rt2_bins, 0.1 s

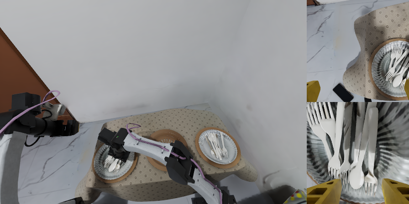R 237 158 82, 10 25 -96, -35 -90 -27, 45. L 279 360 303, 47 1 -88, 2 -100 -1, 94. Camera -47 -26 795, 69 -2 -73, -5 -100 -2

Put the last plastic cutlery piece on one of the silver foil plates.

0 126 124 142 129 128 128 134 128 128 128 128 128 128 0
